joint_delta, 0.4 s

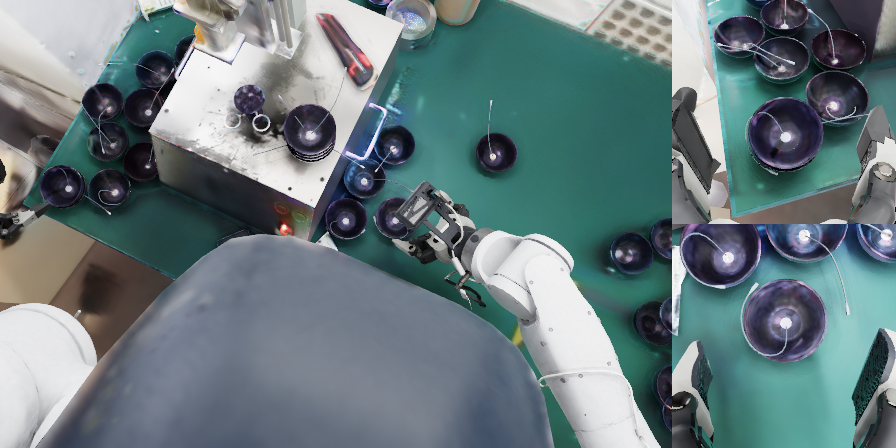R joints -48 -46 31 -101 -43 -26 39, 386 -36 93, 18 69 -70, 97 -26 0, 97. L joints 153 -42 -114 -72 61 -36 58, 147 577 125, 92 -24 -31, -25 -97 0, 96. Camera 169 8 978, 17 8 -98, 44 -90 0

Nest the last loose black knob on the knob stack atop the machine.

R499460484545470501482501 L500500500500500500500501
